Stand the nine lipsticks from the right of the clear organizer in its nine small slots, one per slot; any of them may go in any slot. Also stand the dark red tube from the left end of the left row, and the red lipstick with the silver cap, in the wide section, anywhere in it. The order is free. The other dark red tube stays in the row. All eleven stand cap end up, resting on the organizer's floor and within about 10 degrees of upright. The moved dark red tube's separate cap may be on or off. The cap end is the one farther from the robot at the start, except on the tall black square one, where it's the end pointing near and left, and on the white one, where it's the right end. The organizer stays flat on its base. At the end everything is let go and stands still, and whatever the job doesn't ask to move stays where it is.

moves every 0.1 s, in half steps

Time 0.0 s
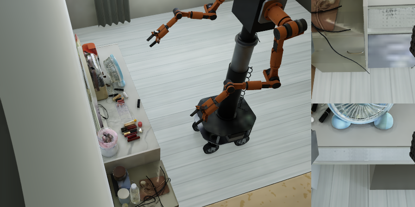C549 R481886741427564476469501595071e613848790 L559906560431568476469503595072e693850599 E500550

R508500509501500498500 L511496504 B500500498
R519500519502500494500 L520490508
R541500538504500489500 L539486516
R558502556507500485500 L554480523
R569502569508500481500 L561482525
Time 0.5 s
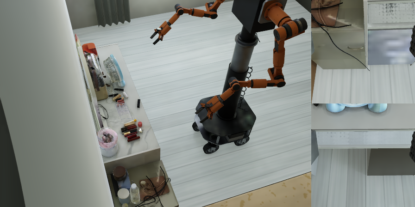C549 R490886751434572478469500595071e615848795 L569902563431568476469503595072e701850602 E500550

R577502576507500477500 L561482525
R578500579507500477500 L544486520
R578500579509500478500 L529490513
R578500579509502478500 L515494507
R578500579508502480500 L501498503
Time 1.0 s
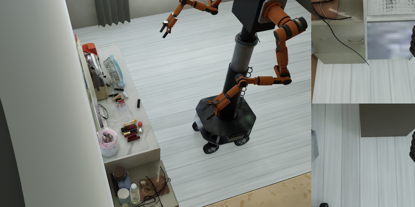C549 R511886772450585484471500596071e618846808 L578900567431568476469503595072e711849606 E500550

R572500571506500481500 L496498501
R566502564506500481500 L496498501
R545500543506500487500
R528500525504498493500
R513500512
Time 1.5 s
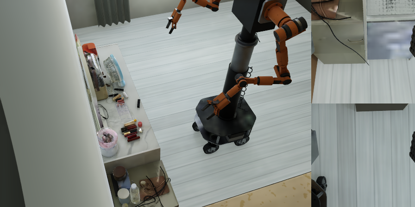C549 R523886784461591488472500596071e620844816 L578900567431568476470503595072e711849605 E500550

R505502504
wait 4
B504503500
B508506500
B512508500
B515510500
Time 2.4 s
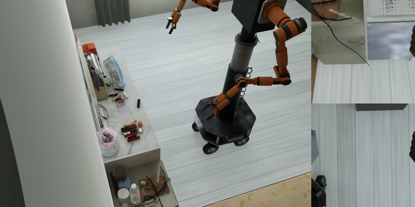C549 R522886783461591488471500596071e619844815 L577900566431568476470503595072e710849604 E500550

B516511500
B517512500
B517512500
B517512500
B517512500
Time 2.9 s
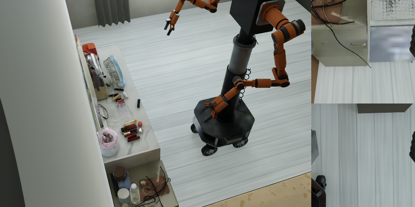C549 R518886778461591488471500596071e616844810 L573900561431568476470503595072e706849599 E500550

B516512500
B516512500
B516512500
B516512500
B517512500
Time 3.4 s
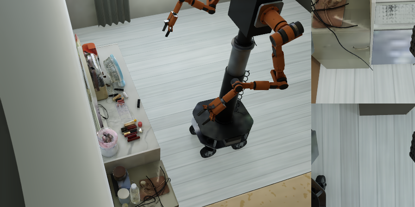C549 R514886773461591488471500596071e612844805 L569900556431568476470503595072e702849594 E500550

B517512500
B517512500
B517512500
B516512500
B516512500
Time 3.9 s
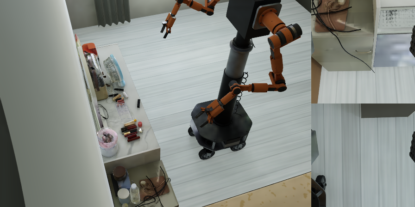C549 R510886768461591488471500596071e608844800 L566900551431568476470503595072e698849589 E500550

B516512500
B516512500
B517512500
B517512500
B517512500
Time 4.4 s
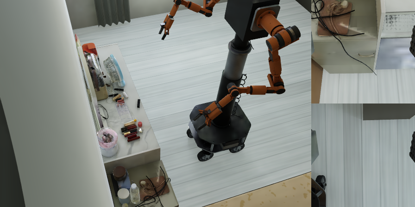C549 R507886763461591488471500596071e604844795 L562900546431568476470503595072e695849584 E500550

B517512500
B516512500
B516511500
B516511500
B516511500
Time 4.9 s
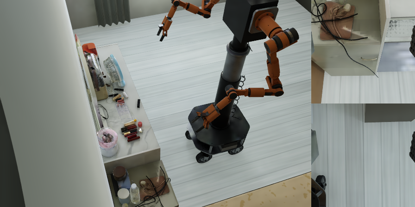C549 R503886758461591488471500596071e600844790 L558900541431568476470503595072e691849579 E500550

B517512500
B517512500
B517512500
B517512500
B516512500
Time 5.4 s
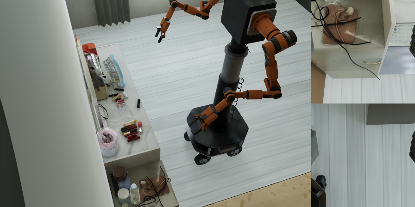C549 R499886753461591488471500596071e597844785 L554900536431568476470503595072e687849574 E500550

B516512500
B516512500
B516512500
B516512500
B517512500
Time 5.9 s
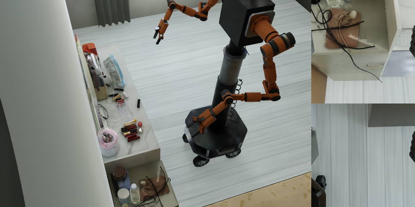C549 R495886748461591488471500596071e593844780 L550900531431568476470503595072e683849569 E500550

B517512500
B517512500
B517512500
B516512500
B516512500
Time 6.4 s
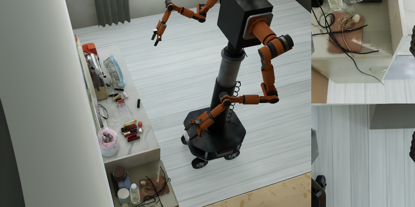C549 R491886743461591488471500596071e589844775 L547900526431568476470503595072e679849564 E500550

B516512500
B516512500
B517512500
B517512500
B517512500
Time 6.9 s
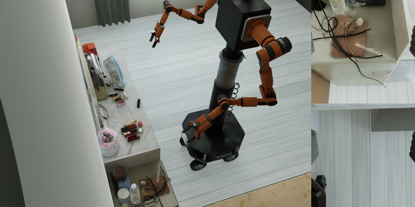C549 R488886738461591488471500596071e585844770 L543900520431568476470503595072e676849559 E500550

B517512500
B516512500
B516512500
B516511500
B516511500
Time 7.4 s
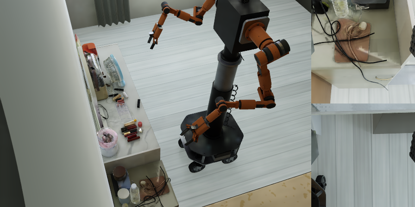C549 R484886733461591488471500596071e582844765 L539900515431568476470503595072e672849554 E500550

B517511500
B517512500
B517512500
B517512500
B516512500
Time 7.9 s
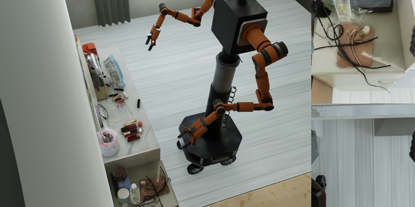C549 R480886728461591488471500596071e578844760 L535900511431568476470503595072e668849549 E500550

B516512500
B516512500
B516512500
B517512500
B517512500
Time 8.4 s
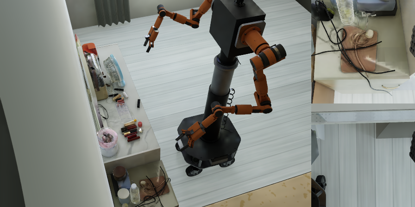C549 R476886723461591488471500596071e574844755 L531900505431568476470503595072e664849544 E500550

B517512500
B517512500
B516512500
B516512500
B516512500
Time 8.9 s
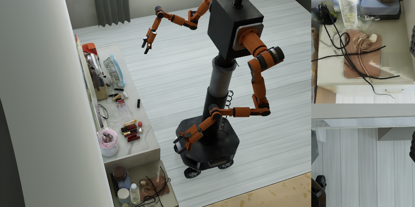C549 R473886718461591488471500596071e570844750 L528900500431568476470503595072e660849539 E500550

B516512500
B517512500
B517512500
B517512500
B517512500
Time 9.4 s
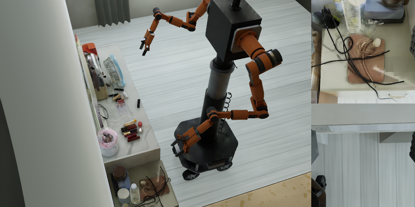C549 R469886712461591488471500596071e566844745 L524900495431568476470503595072e657849534 E500550

B516512500
B516512500
B516511500
B516511500
B517511500
